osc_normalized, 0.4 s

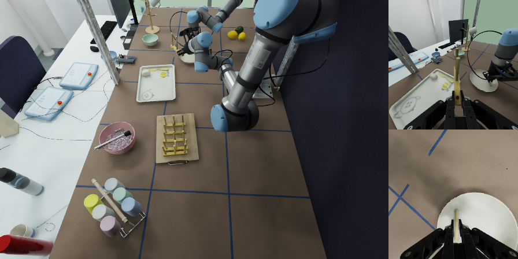R 406 -324 38, -10 -6 -99, 79 60 -11, 16. L 493 -23 248, 49 -59 -64, -78 -63 0, 18. Camera 357 1109 1015, 3 -57 -82, -100 -4 -1

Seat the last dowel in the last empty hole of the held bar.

[-0.001, -0.002, -0.024, 0.000, 0.000, 0.000, 0.64, 0.000, 0.000, 0.000, 0.000, 0.000, 0.000, 1.00]
